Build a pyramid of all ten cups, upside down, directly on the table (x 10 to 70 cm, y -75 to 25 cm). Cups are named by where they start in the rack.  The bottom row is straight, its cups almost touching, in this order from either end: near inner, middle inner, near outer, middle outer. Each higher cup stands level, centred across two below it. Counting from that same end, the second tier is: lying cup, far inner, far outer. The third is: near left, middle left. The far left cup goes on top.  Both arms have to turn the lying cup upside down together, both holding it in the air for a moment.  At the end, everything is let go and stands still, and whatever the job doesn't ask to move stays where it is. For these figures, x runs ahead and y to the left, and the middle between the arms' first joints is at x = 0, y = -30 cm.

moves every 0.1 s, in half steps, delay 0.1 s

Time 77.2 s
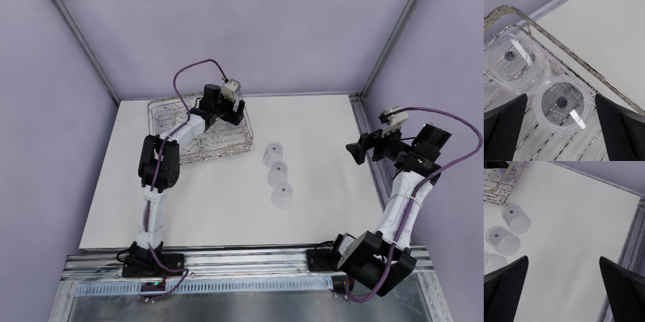C559 R586665371457534584589500546090 L490709439551550569580500440084

L501494502
L501494502
L501494502
L501494502
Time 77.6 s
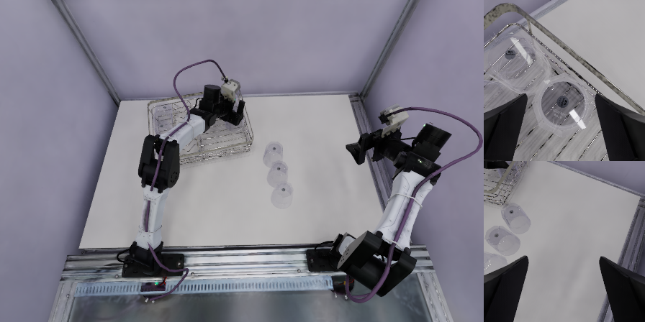C559 R586665371457534584589500546090 L489709439551550570581500441084

L501494502
L501494502
L499494502
L501494502
L502494501502502501460
L502496501502502501460
L499496502502500501460
L499496502502500501460
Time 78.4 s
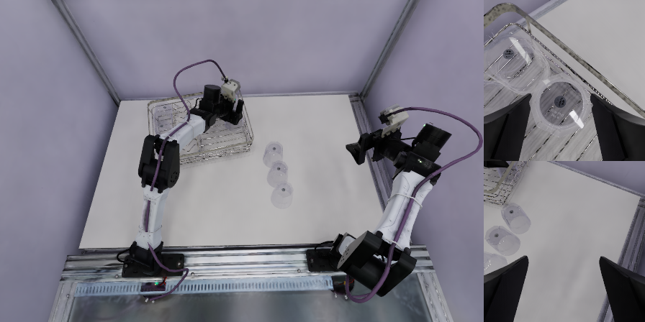C559 R586665371457534584589500546090 L490709439551550570581499441072

L499496502502500501460
L499496502502500501460
L491482495
L485468489
L483436487
L486402485
L487368479
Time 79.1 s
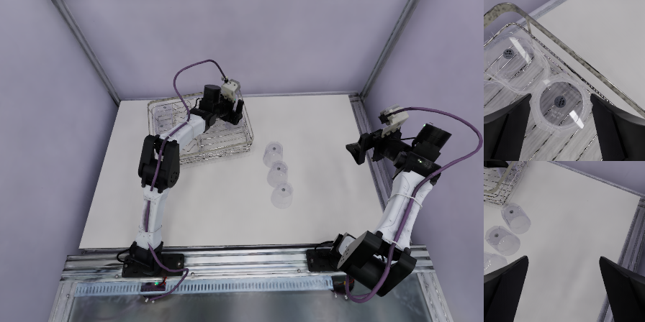C559 R586665371457534584589500546090 L489709439551551569581499441072

L494334477
L494348479509500499490
L505368456509500497490
L517402432
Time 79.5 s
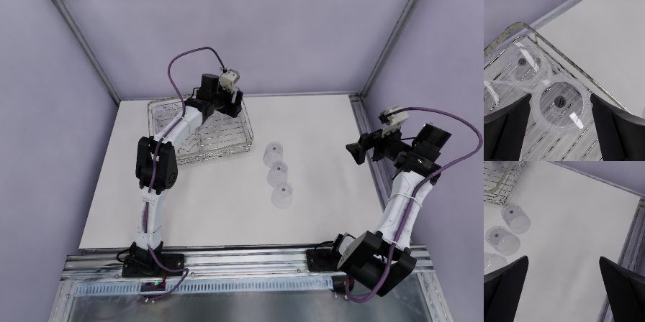C559 R586665371457534584589500546090 L489693438550551570581500442072

L524424413
L539434401498500499490
L543434400
L536434402
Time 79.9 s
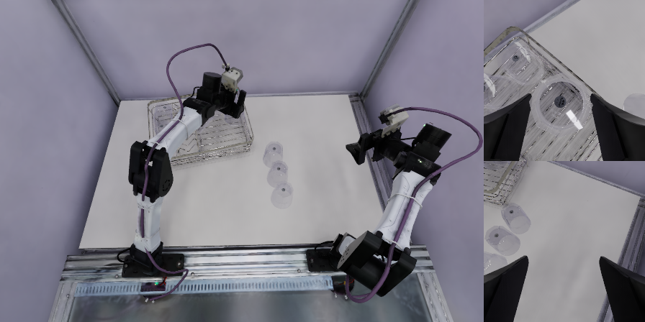C559 R586665371457534584589500546090 L494686427551551569580501440072

L516448427501494496490
L513450429501492496490
L516452427501492496490
L522454413499492496490
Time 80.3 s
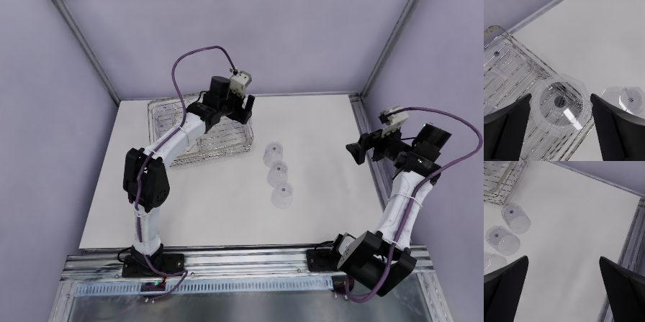C559 R586665371457534584589500546090 L498682417550551570581501441072

L518456428499496496490
L521454423502496494490
L519460424502494494490
L519470410499492496490
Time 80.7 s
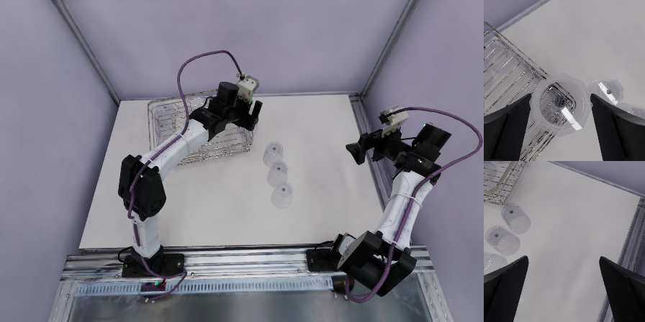C559 R586665371457534584589500546090 L504678406550551569581501441072

L513470431501492496490
L518470426502494494490
L516476426501492496490
L518486413499492496490
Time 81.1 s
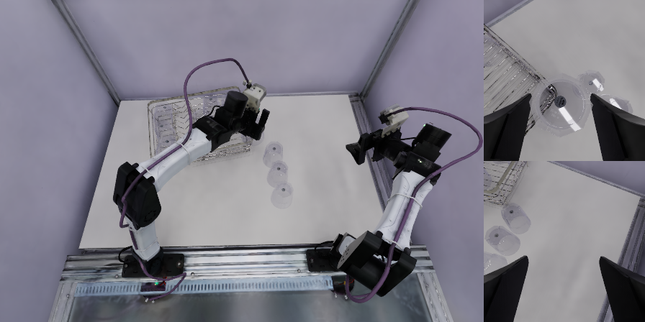C559 R586665371457534584589500546090 L509676395550552570581501441072

L512484435501492496490
L516484427502494494490
L515486429502492494490
L517492417502490494490
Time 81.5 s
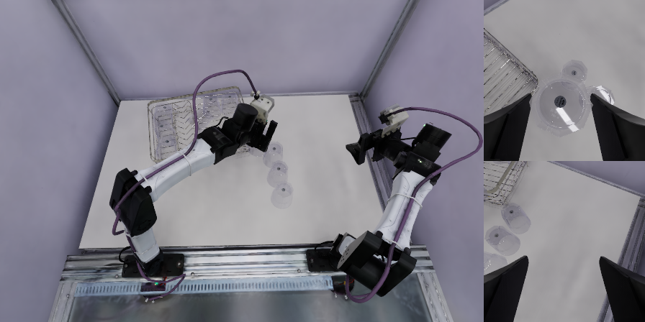C559 R586665371457534584589500546090 L514677385549553569581501442072

L513486437502490494490
L516486434502492492490
L513486435502490492490
L514492425502488494490
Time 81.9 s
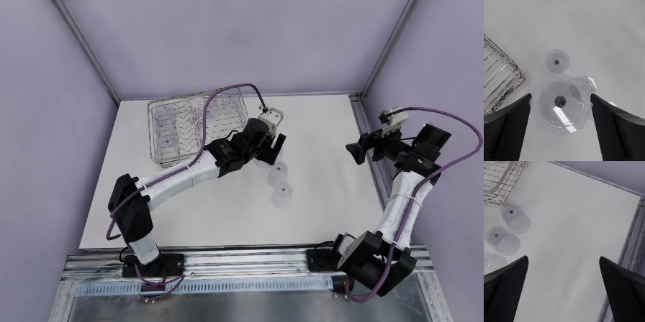C559 R586665371457534584589500546090 L519679374549553569581501442072

L507486442504490495490
L514490433502490494490
L508496433502488494490
L508500425501488496490
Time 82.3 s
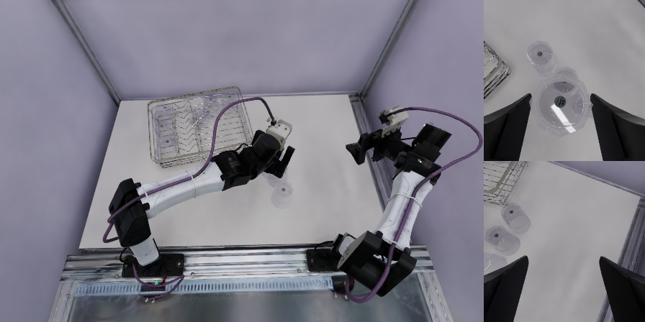C559 R586665371457534584589500546090 L525679364549552570582500443072

L502500440501490496490
L505502437501490496490
L502508440501488496490
L506516431501486498490
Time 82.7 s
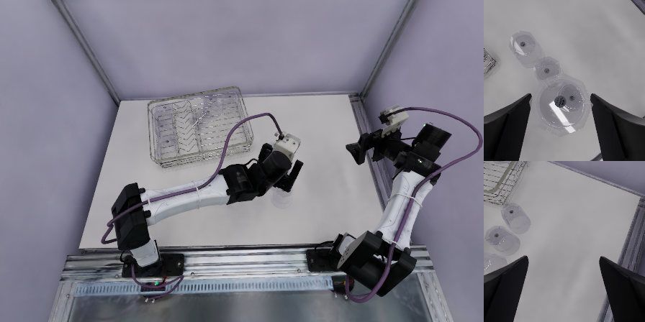C559 R586665371457534584589500546090 L529680353549551570582500443072

L500514446501488498490
L502524444500490500490
L499536454499488502490
L499544456499488504490
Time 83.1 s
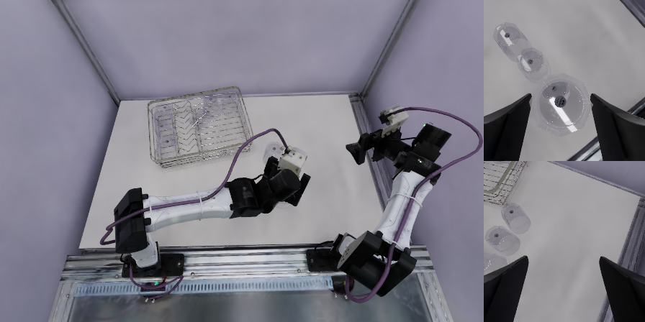C559 R586665371457534584589500546090 L533681343550550571583497444072

L501548456500488506490
L498544466500490506490
L492540477500490506490
L488536486500490506490
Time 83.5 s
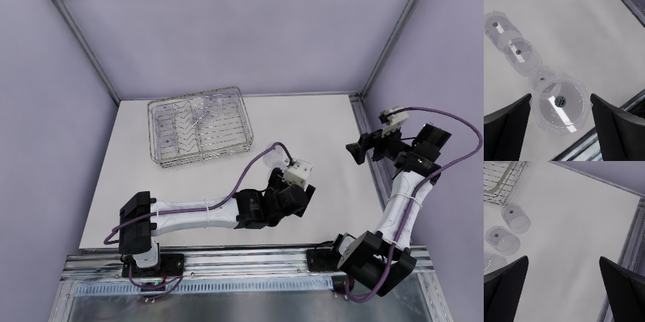C559 R586665371457534584589500546090 L537685336550550571583497444072

L488534486500490506490
L488534484500492506490
L488534484500492506490
L488532486502492507490
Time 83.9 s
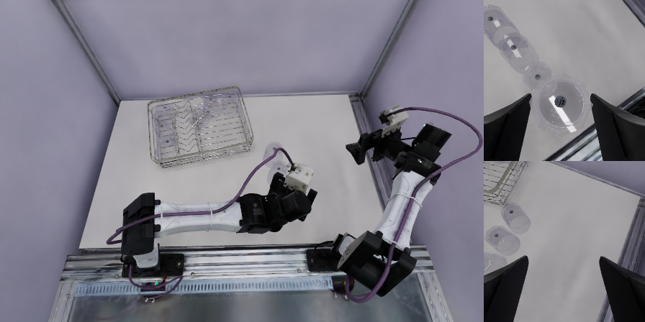C559 R586665371457534584589500546090 L538686334549550571584496445072

L485532487502492507490
L486532490502492507490
L483528495502494507490
L481524501502494507490
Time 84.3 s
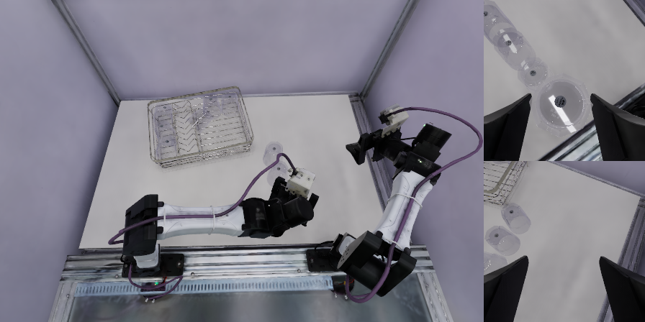C559 R586665371457534584589500546090 L539688332549550572584496446072

L480522502502494507490
L482518503502494507490
L482518503502494507490
L484516504503494505490
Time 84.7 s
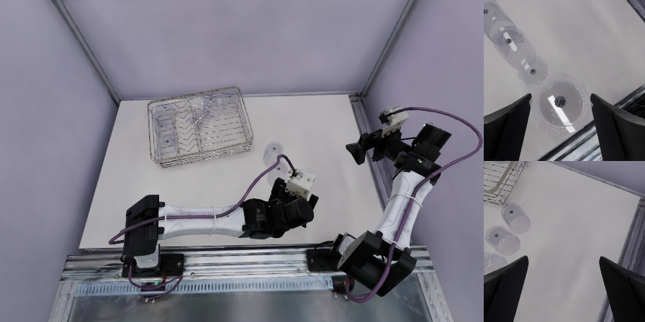C559 R586665371457534584589500546090 L538689332547550572585497447072

L487514500501496504490
L492508500
hold
hold
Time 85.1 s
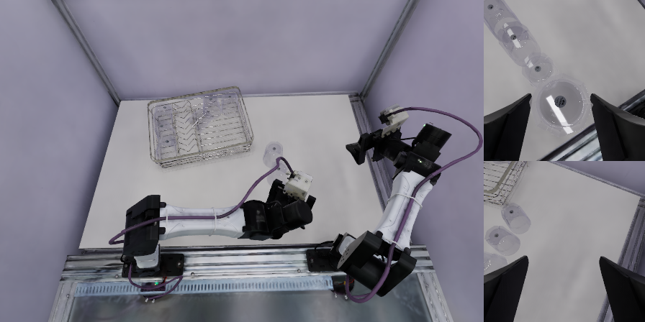C559 R586665371457534584589500546090 L536691332545551574586499448072

hold
L501524496
L502548492
L505574491
L511584491
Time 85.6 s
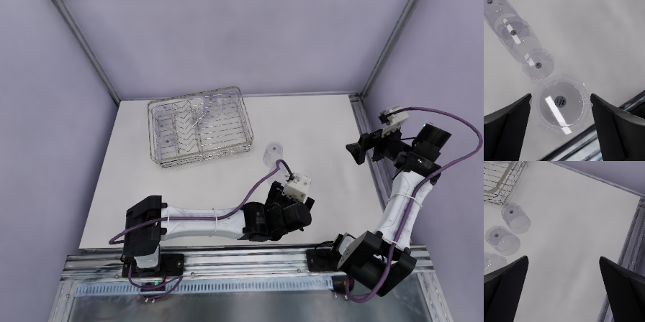C559 R586665371457534584589500546090 L535695332544552573586501448072

L519576493500500494490
L520544496501500490490
L523528499502500488490
L520518502502500486490
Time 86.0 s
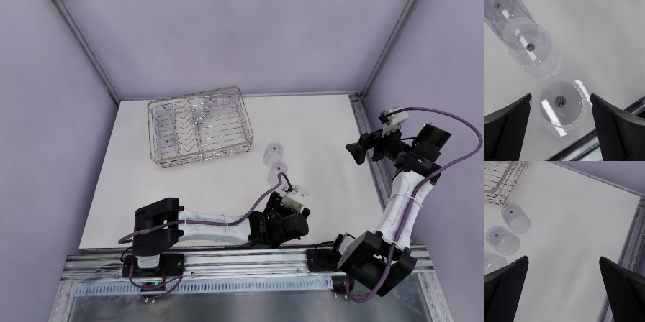C559 R586665371457534584589500546090 L535709330543554573585503448072

L518522503502498488490
L514528502500498492490
L514524502502500492490
L514512502502500492490
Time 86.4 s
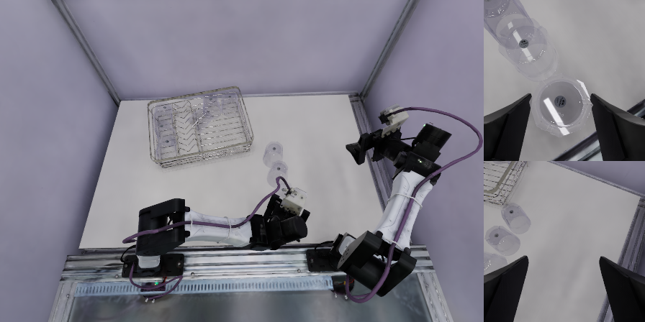C559 R586665371457534584589500546090 L536713330543553573586502448072

L511508503502500492490
L513506506502500494490
L510512507
L508516509
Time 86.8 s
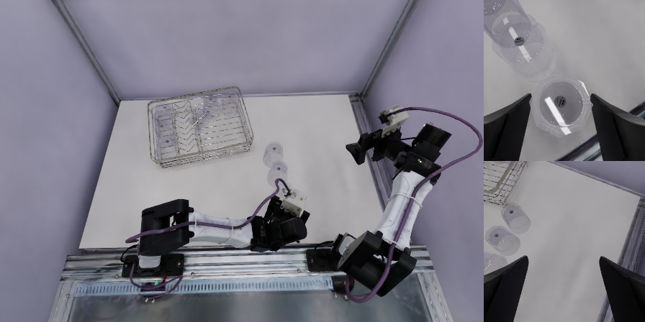C559 R586665371457534584589500546090 L536715330544552573586500448072

L506516508
L506510508
L505508506
L503508503
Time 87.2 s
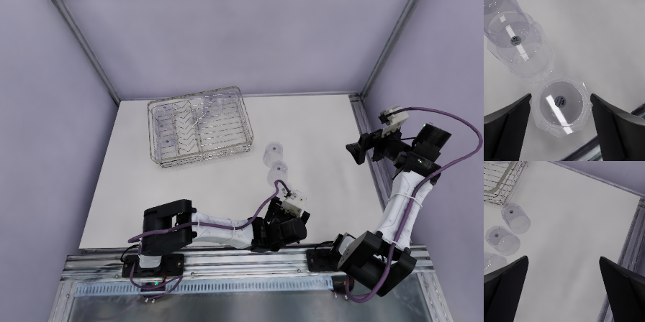C559 R586665371457534584589500546090 L537716330545551574586499449072

L501508502
L501508502
L501508504
L501508502
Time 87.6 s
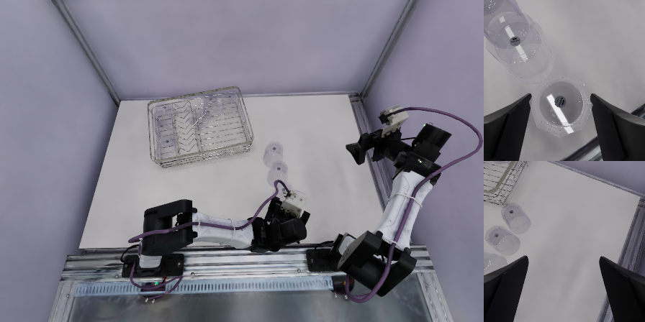C559 R586665371457534584589500546090 L537716330545550574586499449072

L500508500
L498508499
L498508499
L496508499
